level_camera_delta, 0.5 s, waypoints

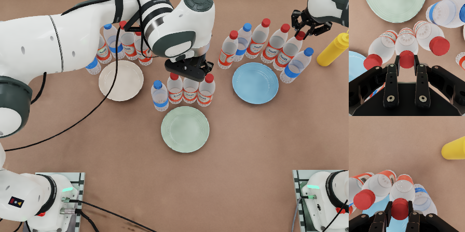R 455 819 585, 1 100 -1, 89 -1 -46, 30. L 46 821 433, 0 100 0, -93 0 37, 29. Camera 1048, -2 95 31, 100 2 0

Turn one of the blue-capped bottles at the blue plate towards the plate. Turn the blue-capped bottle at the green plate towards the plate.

R502476495500500501525 L492473497499500500525
